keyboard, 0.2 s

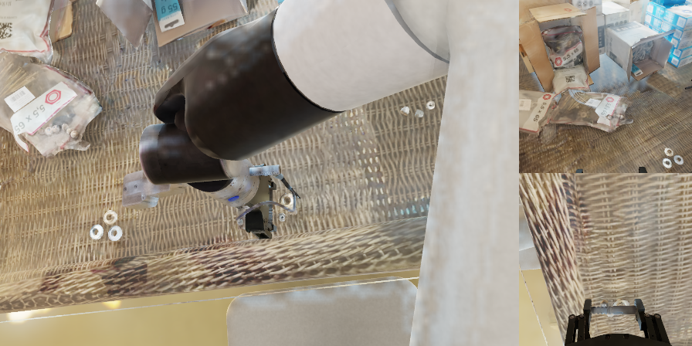R -186 672 145, 0 100 0, 0 0 100, 53. L -660 489 97, 26 58 77, 95 0 -32, 69. Camera 711, -27 92 27, 96 28 0

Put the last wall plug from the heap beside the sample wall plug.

R> d1 f2 s1 x5
